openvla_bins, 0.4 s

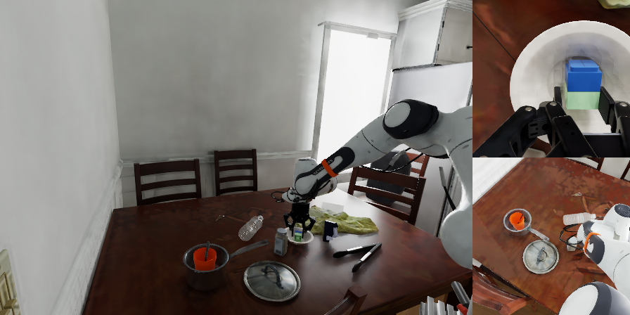R 277 347 1075, -4 98 22, 95 10 -29, 41. Camera 601, 3 -97 -22

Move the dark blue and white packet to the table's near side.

144 92 120 127 149 133 119
